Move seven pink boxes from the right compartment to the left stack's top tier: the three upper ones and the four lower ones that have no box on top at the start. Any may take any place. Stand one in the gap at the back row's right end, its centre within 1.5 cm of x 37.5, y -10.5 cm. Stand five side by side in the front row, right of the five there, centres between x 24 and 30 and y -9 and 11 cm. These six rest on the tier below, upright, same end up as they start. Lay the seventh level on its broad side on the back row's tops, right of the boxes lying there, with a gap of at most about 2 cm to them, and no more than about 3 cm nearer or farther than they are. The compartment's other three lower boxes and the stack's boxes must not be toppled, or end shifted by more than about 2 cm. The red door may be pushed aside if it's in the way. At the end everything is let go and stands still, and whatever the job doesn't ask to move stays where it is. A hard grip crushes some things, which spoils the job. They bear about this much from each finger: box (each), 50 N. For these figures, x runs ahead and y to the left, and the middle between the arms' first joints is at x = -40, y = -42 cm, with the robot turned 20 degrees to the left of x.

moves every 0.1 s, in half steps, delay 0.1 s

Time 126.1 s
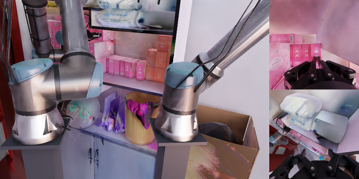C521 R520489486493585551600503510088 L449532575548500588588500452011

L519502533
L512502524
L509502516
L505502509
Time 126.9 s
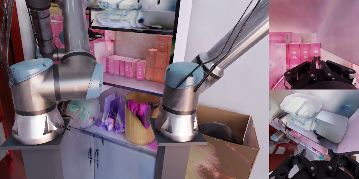C521 R520489486493585551600503510088 L452533580548500588588500452011

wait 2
L496500490
L490500481
L477502456
L465500436502504501500
L459500415504508501500
L457502397506510502500
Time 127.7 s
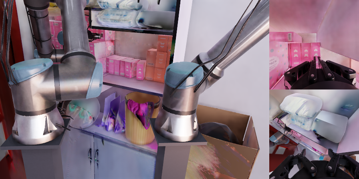C521 R520489486493585551600503510088 L449533574549500587587500451011

L476504387506510502500
L494504381503508503500
L534506378499500504540
L567506376493494506540
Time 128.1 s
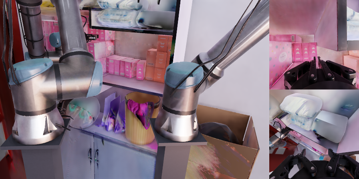C521 R520489486493585551600503510088 L446534561552499585585501448011

L606522381489486506540
L635538388484480507540
L658566402484476507540
L670588411485474505531
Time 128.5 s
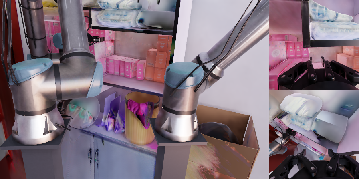C521 R520489486493585551600503510088 L457537549548504588588501452045

L676608422485474505519
L677622429488474504519
L677634435488474504508
L675640439490474504500
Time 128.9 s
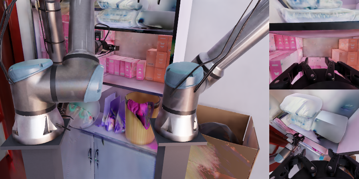C521 R520489486493585551600503510088 L478549540538510592593500462069

L672640442490474503500
L668638447490476503500
L649624452493478501500
L631610458493480501500
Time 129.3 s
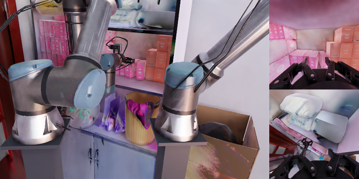C521 R520489486493585551600503510088 L499566534528515595596500472070

L601584468495484502500
L577562475497488501500
L550540483497492501500
L528524490
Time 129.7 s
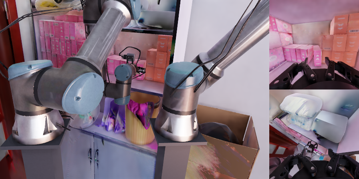C521 R520489486493585551600503510088 L512577530521517596598500479070

L515512495
L507506499
L503502499
hold
